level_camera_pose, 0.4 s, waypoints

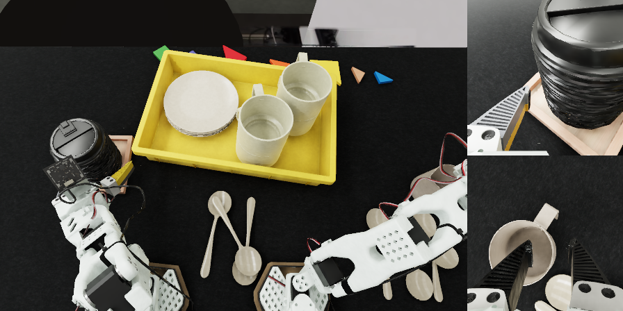R 418 463 155, 51 81 27, 44 2 -90, 23. L -253 501 180, -59 46 66, 78 15 60, 97. Camera 559, 3 91 42, 100 -3 0
R605616289551581527544502410023 L437625295441546566578515560097

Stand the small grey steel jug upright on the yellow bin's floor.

R605615288552581527544502410023
